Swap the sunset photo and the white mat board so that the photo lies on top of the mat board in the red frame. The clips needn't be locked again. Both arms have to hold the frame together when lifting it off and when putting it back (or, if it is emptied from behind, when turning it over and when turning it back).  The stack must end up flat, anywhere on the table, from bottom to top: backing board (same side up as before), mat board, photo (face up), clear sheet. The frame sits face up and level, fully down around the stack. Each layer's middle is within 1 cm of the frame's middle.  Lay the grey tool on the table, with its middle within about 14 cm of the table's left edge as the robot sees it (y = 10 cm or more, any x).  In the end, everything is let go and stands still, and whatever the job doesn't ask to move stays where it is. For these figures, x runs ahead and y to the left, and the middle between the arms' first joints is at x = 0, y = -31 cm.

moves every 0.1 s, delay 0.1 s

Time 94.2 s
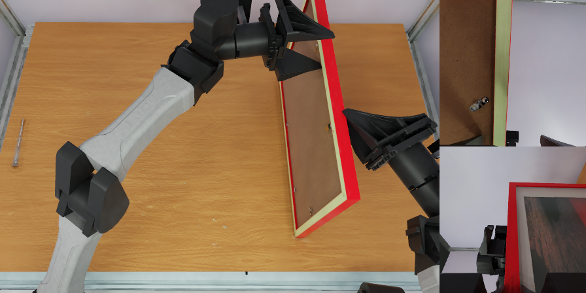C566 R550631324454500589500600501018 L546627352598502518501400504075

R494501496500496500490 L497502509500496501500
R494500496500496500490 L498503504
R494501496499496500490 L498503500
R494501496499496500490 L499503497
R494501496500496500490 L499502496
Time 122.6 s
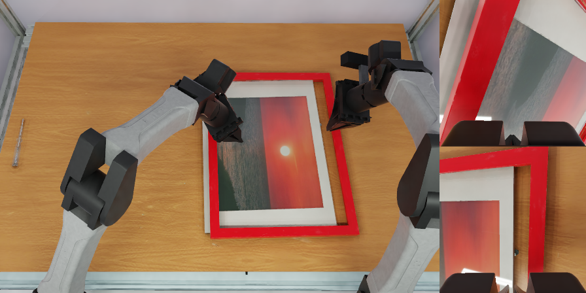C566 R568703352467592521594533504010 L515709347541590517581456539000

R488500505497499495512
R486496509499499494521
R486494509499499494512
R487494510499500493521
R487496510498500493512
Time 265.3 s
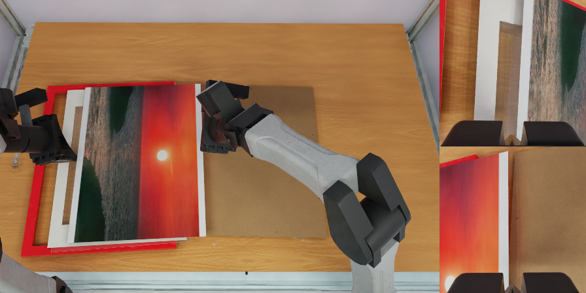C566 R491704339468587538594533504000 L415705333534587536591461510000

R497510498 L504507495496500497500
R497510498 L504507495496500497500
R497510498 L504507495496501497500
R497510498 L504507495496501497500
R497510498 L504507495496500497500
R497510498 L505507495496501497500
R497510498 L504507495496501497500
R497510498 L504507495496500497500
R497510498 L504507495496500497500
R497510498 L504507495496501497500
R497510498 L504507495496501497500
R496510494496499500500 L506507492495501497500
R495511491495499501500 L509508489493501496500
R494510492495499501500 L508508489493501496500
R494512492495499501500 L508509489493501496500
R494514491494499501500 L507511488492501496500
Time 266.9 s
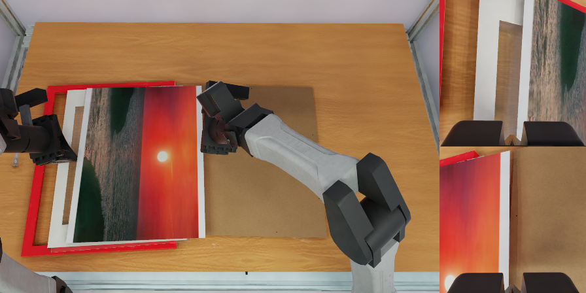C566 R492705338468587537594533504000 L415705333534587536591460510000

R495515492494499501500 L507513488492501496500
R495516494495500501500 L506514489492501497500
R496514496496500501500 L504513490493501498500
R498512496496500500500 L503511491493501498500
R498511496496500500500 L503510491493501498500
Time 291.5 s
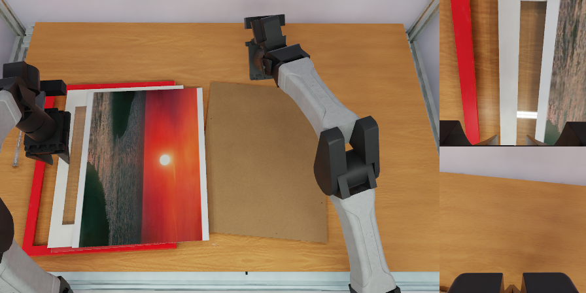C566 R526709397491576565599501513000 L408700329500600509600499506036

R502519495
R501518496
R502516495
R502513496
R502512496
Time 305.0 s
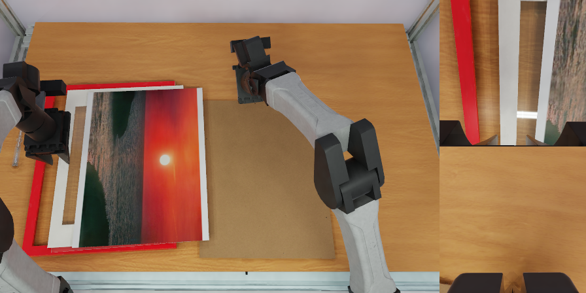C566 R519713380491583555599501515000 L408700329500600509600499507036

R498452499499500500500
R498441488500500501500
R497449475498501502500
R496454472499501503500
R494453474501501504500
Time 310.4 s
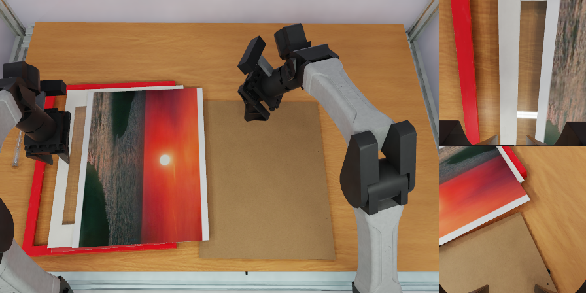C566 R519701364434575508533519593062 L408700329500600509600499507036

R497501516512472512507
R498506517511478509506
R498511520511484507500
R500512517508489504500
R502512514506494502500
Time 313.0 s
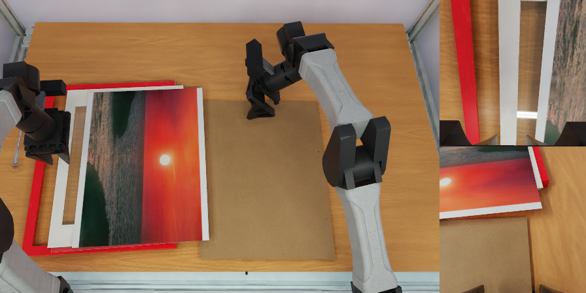C566 R519708371426567493500510599072 L408700329500600509600499507036

R503509501
R503509500
R503508500
R504512496
R505515494497501498500
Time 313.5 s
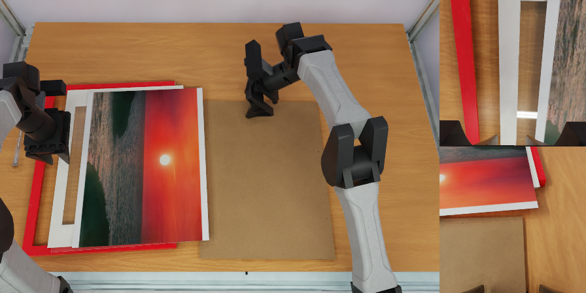C566 R518710373426567495500507600072 L408701329500600509600499507036

R505516493496501498500
R505511492496501498500
R505509492496501498500
R505509492496501498500
R505509492496501498500
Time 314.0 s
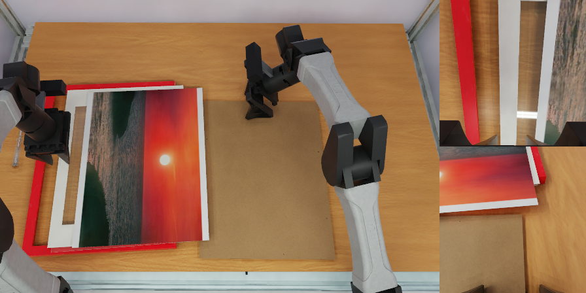C566 R518712373425566495500507600072 L408701329500600509600499507036

R505509492496500498500
R505509493497500497500
R504508493497500497500
R504508493497500497500
R504508494497500497500
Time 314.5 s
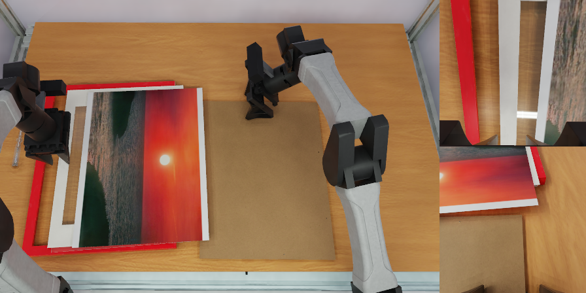C566 R518712373424565495500507600072 L408701329500600509600499507036

R504508494497500497500
R503508495498500497500
R503508495498500497500
R504507496498501497500
R504507497498501497500
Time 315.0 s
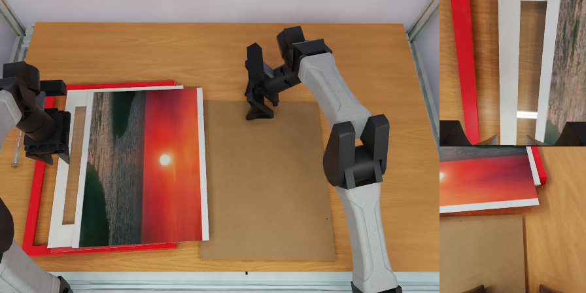C566 R518712373424565495500507600072 L408701329500600509600499507036

R504507497497501497500
R504508497498501497500
R504507498498501497500
R504507498498501497500
R503507498498501497500
R504507498498501497500
R504507498498501497500
R504507498498501497500
R504507498498501497500
R504507498498501497500
R505503499497501499500
R506499499495501500500
R504500500496501501488
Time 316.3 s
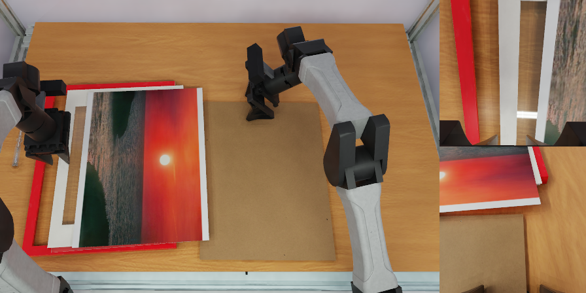C566 R519712371425566493499509600072 L408701329500600509600499507036

R501502505499501503488
R500502504499501503495
R498501503499501503500
R498501505500501503500
R498502505500501503500
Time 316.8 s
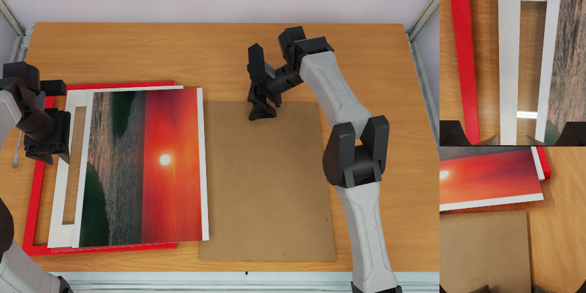C566 R520712371426567492499512599060 L408701329500600509600499507036

R499502504
R499502503
R499502503
R499502503
R499502503
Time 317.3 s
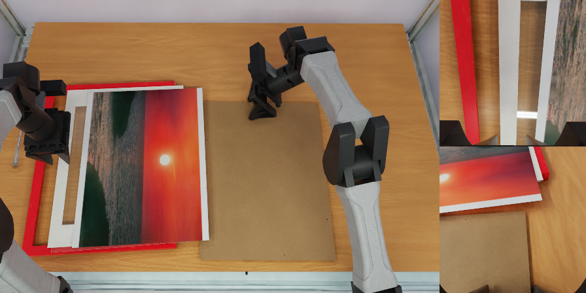C566 R520712371425565492500513599060 L408701329500600509600499507036

R499502503
R499503503
R499503503
R499503503
R499503503
R499503503
R499504503
R498505503
R497506503
R497508502
R497508502501499500496
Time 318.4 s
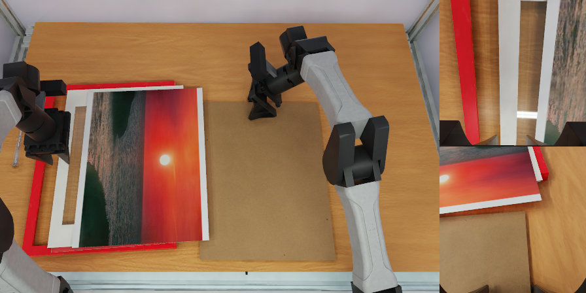C566 R520712371425565492501514599060 L408701329500600509600499507036

R497508502
R497508502
R497507500
R497507500
R498507500
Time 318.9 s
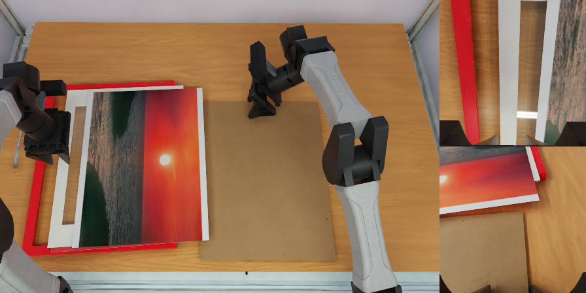C566 R520712372424565492502514599054 L408701329500600509600499507036

R498507500501499500495
R497507500501499500495
R497507499
R497507496
R499507497
R499506497
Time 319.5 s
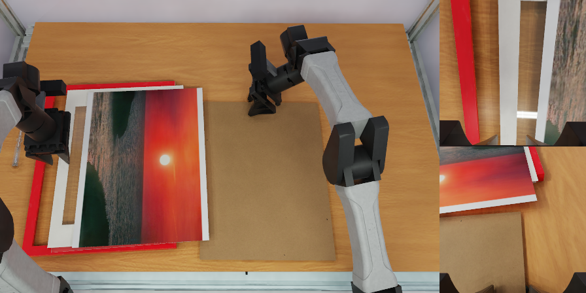C566 R520712373424564493502512599047 L408701329500600509600499507036

R499506497500498499496
R499506497
R499506497
R498506496
R498506496
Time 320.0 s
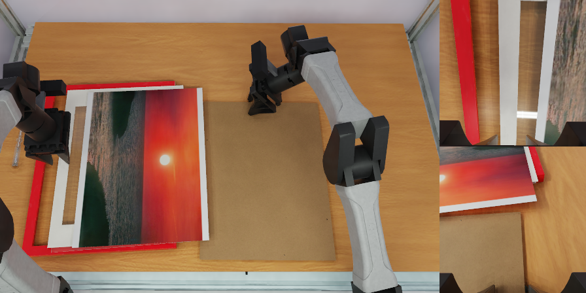C566 R520712373423564493501512599043 L408701329500600509600499507036

R499506496
R499505496
R499505496
R499506496
R499506496
R499506496
R499505496
R499505496
R499505496
R499505496
R499506496
R499505496
R499505496
R499506496
R499506496
R499506496
R498505496498499499500
R498504495497499499500
R497503496497499499500
R497502495496499499500
R497501494496500499500
R496500494496500499500
R496501494496500499500
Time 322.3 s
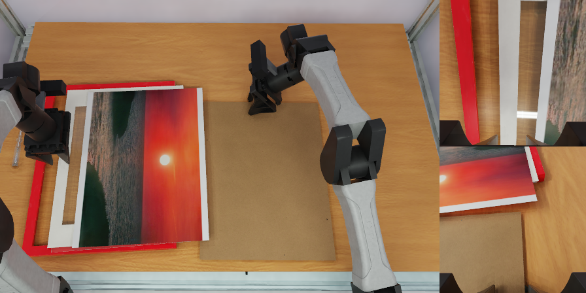C566 R520712373424564492500513599043 L408701329500600509600499507036

R496501494496500499500
R496501494497500500500
R496501494497500500500
R497501493497500500500
R497501494497500499500
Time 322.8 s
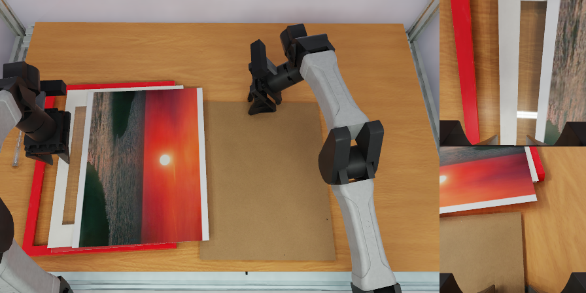C566 R520712373424564491500514599043 L408701329500600509600499507036

R497501493497500499500
R497501494497500499500
R497501494497500499500
R496501494497500500500
R496501494497500500500
R497501494497500499500
R497501494497500499500
R497497492497499499500
R496493489497499499500
R496493491
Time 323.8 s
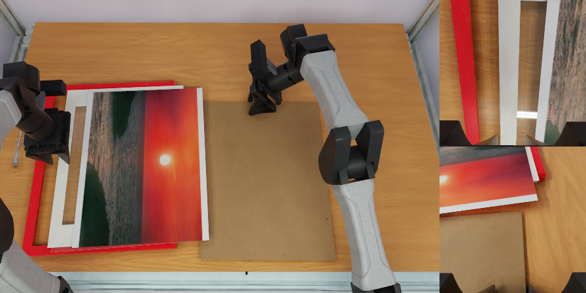C566 R520712372424564491500515599043 L408701329500600509600499507036

R496493492
R495493492
R495493492
R496493492
R495493492
R495493492
R496493492
R495493492
R495493492
R495493492
R496493492
R496493492
R496493492
R496493492
R496493492
R496493492
R495494489496499499500
R495495487495499499500
R495495489496499499500
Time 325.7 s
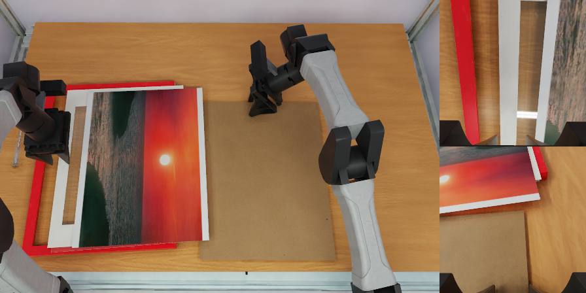C566 R521712371425565489500516599043 L408701329500600509600499507036

R494496493
R492496492
R491496491498498499500
R491496491
R491496492
R491496493
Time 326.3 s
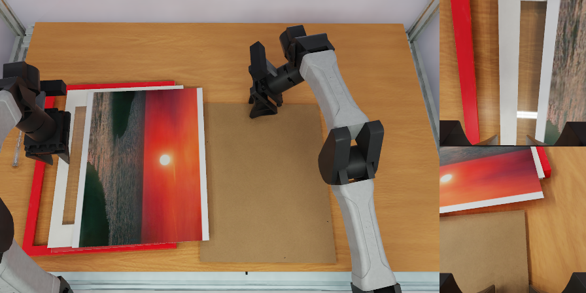C566 R521712370426566488500518598044 L408701329500600509600499507036

R491496496
R491496496
R491496497
R491497498
R491497498
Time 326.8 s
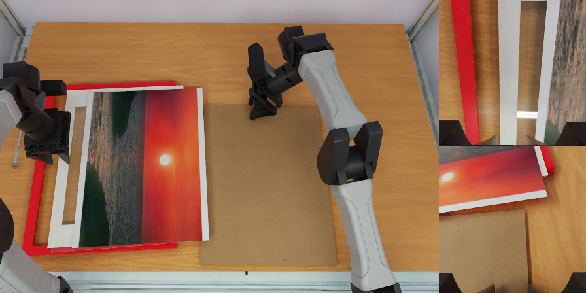C566 R521712369427567487500518598044 L408701329500600509600499507036

R492497498
R492497498500499503500
R492497498500499503500
R492497498500499503500
R493497498
R493497497
R493497497
R493497498
R493497497
R493497497
R495494503503499502510
R496491509506500502510
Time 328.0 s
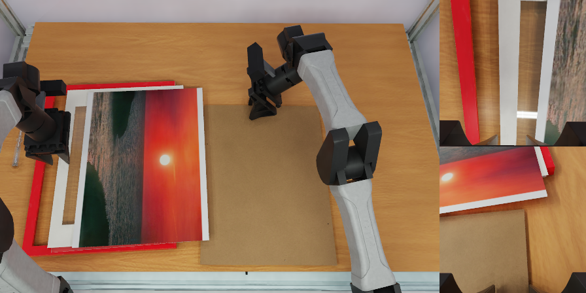C566 R521712369427567487500519598045 L408701329500600509600499507036

R497490513509500501507
R497490514510499501500
R502489511511498501505
R506488508511498502505
R508487507512498502505
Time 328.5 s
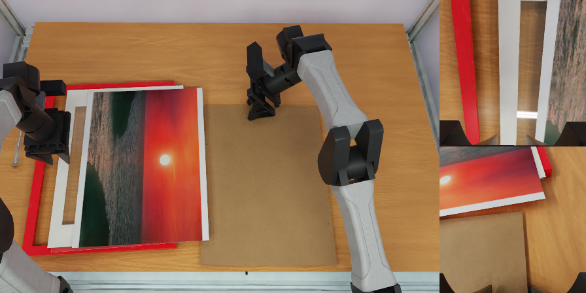C566 R520711369426567489502518598052 L408701329500600509600499507036

R511486508512498503506
R513485507512499503506
R515483508512499503500
R515483509510500503500
R514482510508501502500
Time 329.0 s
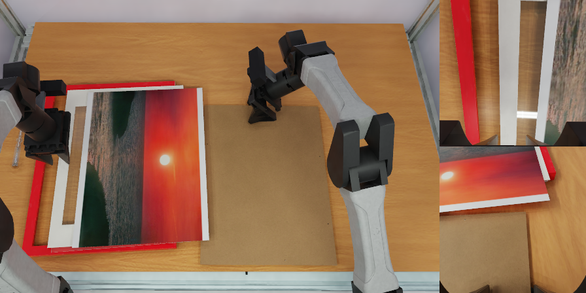C566 R520712368425566492499511599058 L408701329500600509600499507036

R514482510507501501500
R514482510507501501500
R514482510507502501500
R514482510507502501500
R512482509506501501500
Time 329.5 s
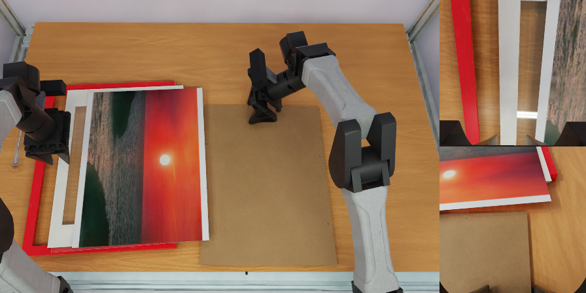C566 R520712368425565492498509600058 L408701329500600509600499507036

R510482510506501501500
R508483510506501501500
R503483509506501501500
R498485506505500501500
R496491503503499501500
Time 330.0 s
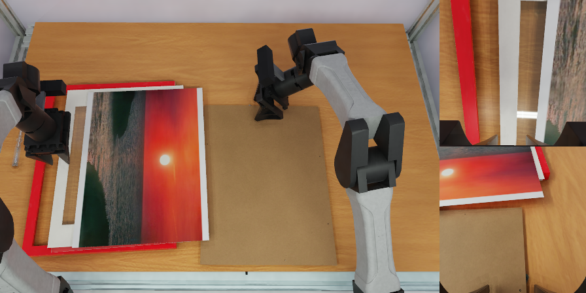C566 R524709370425565496500506600058 L408701329500600509600499507036

R496499500
R497503500
R498503500
R499503500
R499503500
R499503500
R499503500
R499503500
R499502500
R499502500
R499502500
R499502500
R499502500 L506486498
R499502500 L513473496
R499502500 L515464498
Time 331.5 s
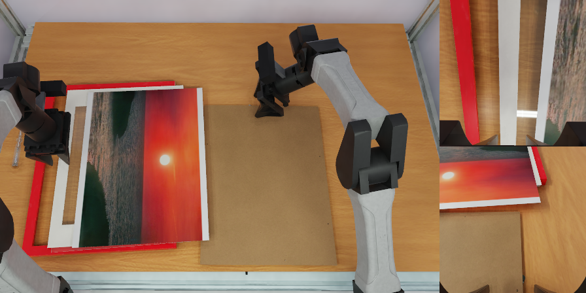C566 R524707370424565497500504600058 L409700327501600506600499507036

R499502500 L526467503506500501494
R499502500 L534473502508499501494
R499502500 L541481496506499501500
R500503500 L531488493503498501500
L530494488501497501494
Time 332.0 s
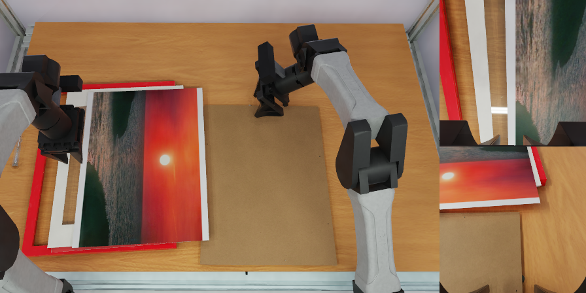C566 R524707371424565497500504600058 L421692326501600508600499504030

L532496486500496501494
L539494484501497501500
L530493488502497501500
L529493488502496501495
L531494488502496501495
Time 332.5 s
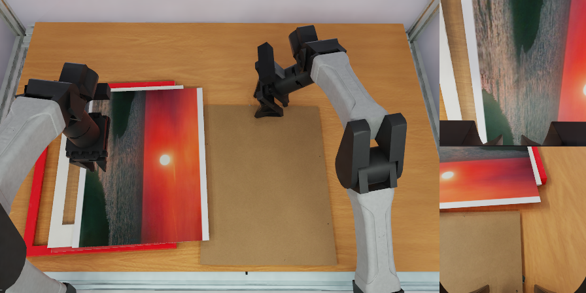C566 R524708371424565497500504600058 L435692321501600507600499503022

L538494485502497501500
L530494488502497501500
L529494488502496501494
L531494488502495501494
L538494485502496501500
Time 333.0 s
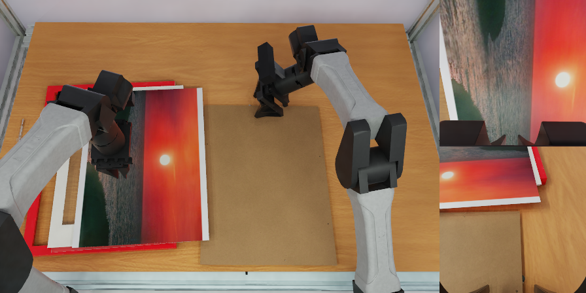C566 R524708371424565497500504600058 L448692317500600508600500504012

L529494489502496500500
L529494490502496500500
L532494490502496501500
L539493489502497501500
L532493494502497500500
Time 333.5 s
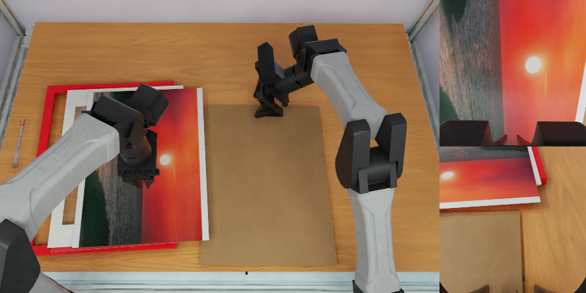C566 R524708371424565497500504600058 L462692310499600507600501503012

L532495495502496500488
L534497492502496500488
L541497488502497500500
L532497491502497500500
L531497491503496498500
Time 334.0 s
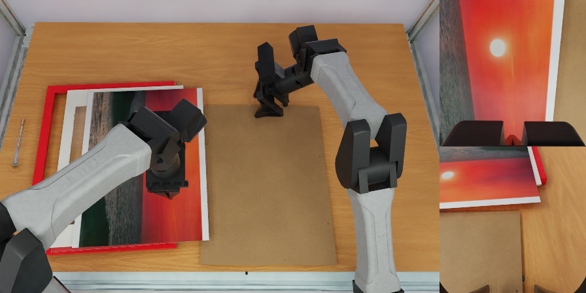C566 R524708371424565497500504600058 L476691305499600508600501503000

L533498488504496497500
L539498483504497496500
L532498488504498496500
R499500499499500499500 L531498488504497495500
R497500498 L533499485504497495500
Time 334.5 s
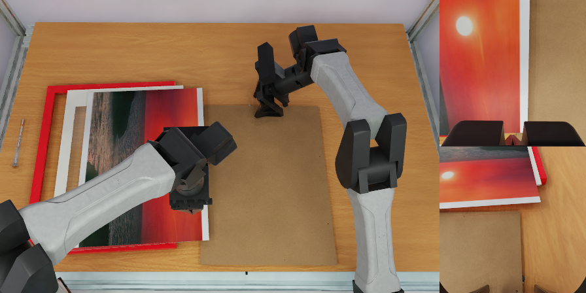C566 R524707371424565497500504600058 L487691297502599511600498503000

R496501498498500498500 L538499479504498495500
R497502497 L529499483503498496500
R494503495496500497512 L528500484503497496500
R493504493495500495512 L531501483504497495500
R491504493494501494505 L536502478504498495500
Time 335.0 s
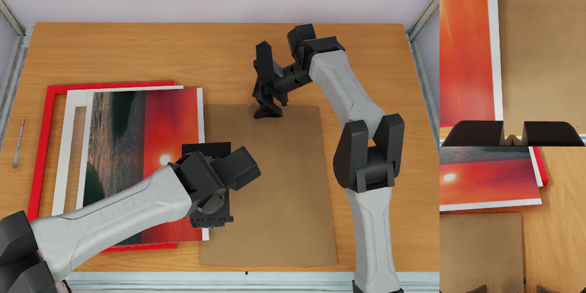C566 R522707370425565495499506600068 L499691289508599515600491502000

R493504495496501495500 L528502482503498497500
R495506496496502496500 L528502483503497497500
R498507497496502496500 L533500484504497495500
R499508496496502495500 L540499479505498494500
R499508496497501496500 L532497484504498494500
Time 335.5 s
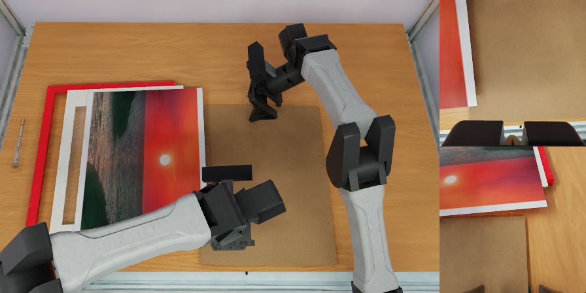C566 R520708369427567492499510599071 L510693279513598517599487501000

R499508496497501496500 L532501485504497494500
R500509497498501497500 L533504485504497494500
R500510498498501497500 L536507482504498494500
R500509498498501498500 L529505485503498495500
R501509497498501498500 L519509493503498496500
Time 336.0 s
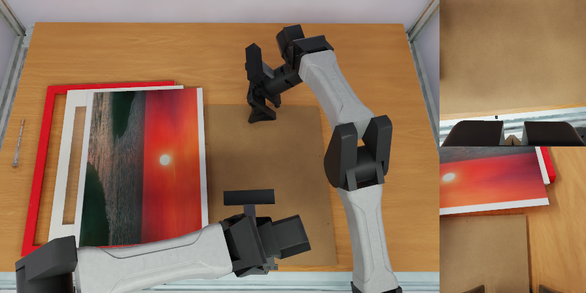C566 R519709369428568491499511599071 L521696270518596521598481499000

R500508497498501498500 L513513501502497497500
R500507497498501498500 L507518502
R501507496497501497500 L500524499
R501507496497501497500 L497524498500499503500
R501507496498501498500 L498520498
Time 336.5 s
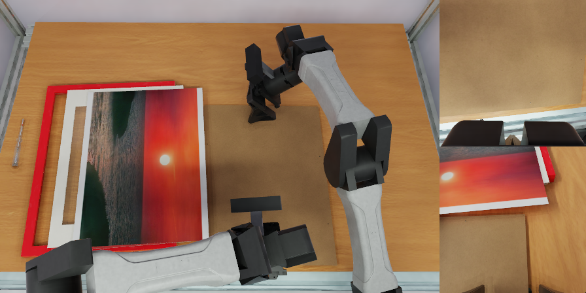C566 R519710369428569492499511599071 L526700270523595522597476501000

R500504497 L499517498
R500502497 L499516498
R500499498 L498517497
R500498498 L498517497
R500498498 L498514497
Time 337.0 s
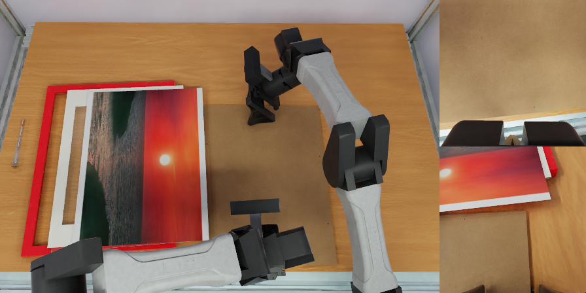C566 R519712368429570491500512599071 L526704270523595522597476501000

R500499498 L498511498
R500499498 L498508498
R501499498 L499508498
R500499499 L498507498
R500498499 L499504499
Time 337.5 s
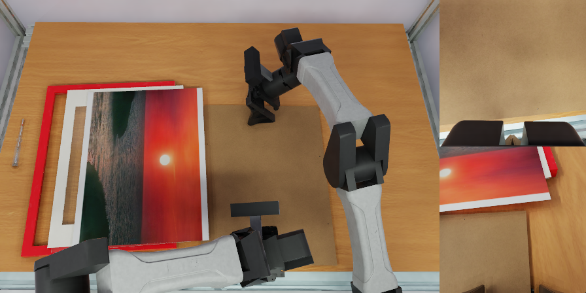C566 R519712368429569491500512599071 L526707269522595523597477501000

hold
hold
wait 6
R500500501 L500505500497501500500
R500502501 L500508500494502500500
R500503501 L499511499492502500500
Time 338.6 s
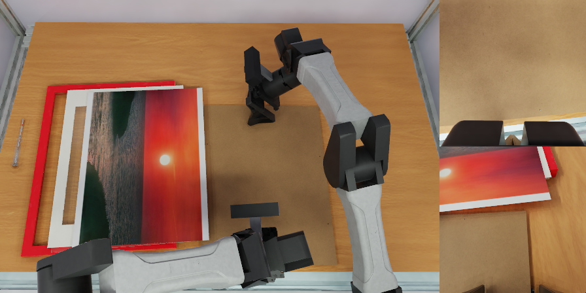C566 R519712368429569491500512599071 L526708269521595523598478501000

R500504501 L498508498493503501500
R501505500499500500500 L497507500492502500500
R501506499 L498507501491503500500
R500507501 L498508501490503500500
R500508501 L498509501490503500500
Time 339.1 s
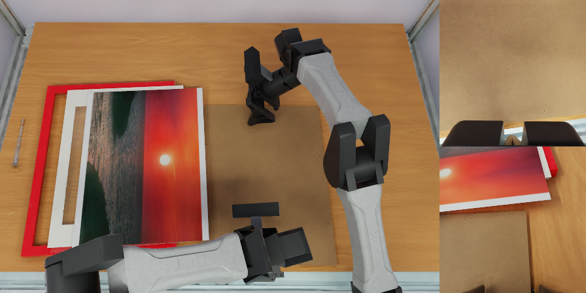C566 R519712368429569491500512599071 L526712268521597516598479501000

R500508501 L499505501493503499500
R501508501 L500500501495502498500
R501508500 L500498500496502499500
R501508501 L499499501497501499500
R501508500 L499499502
